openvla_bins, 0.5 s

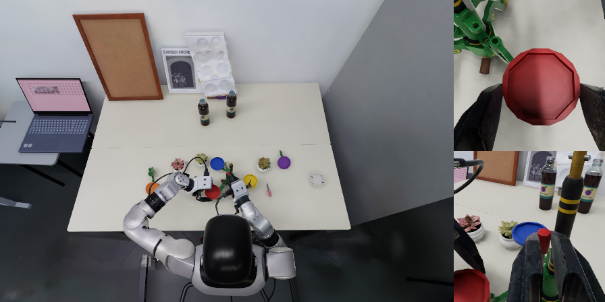R 8 96 917, -45 -75 48, 89 -42 17, 10. L -66 167 950, 70 36 62, -5 89 -46, 61. Camera 1030, 1 -44 -90

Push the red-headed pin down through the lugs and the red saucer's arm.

126 128 130 128 128 128 0 133 120 130 128 128 128 65
